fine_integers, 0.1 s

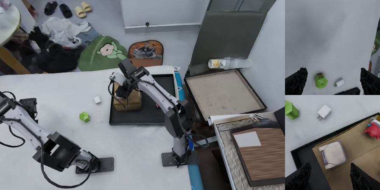R 345 62 179, 18 48 -86, 87 -48 -8, 60. L 238 476 227, 40 18 -90, 91 4 42, 78. Camera -111 -38 959, 48 -2 -88, -8 -100 -2
34492,6151,17912,-23780,-13695,-5832,5954,23769,47582,22677,19687,21270,6207,7807

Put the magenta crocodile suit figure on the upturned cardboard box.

35327,3700,19800,-25846,-10702,-7081,6024,23776,47573,22683,19683,21260,6207,7794
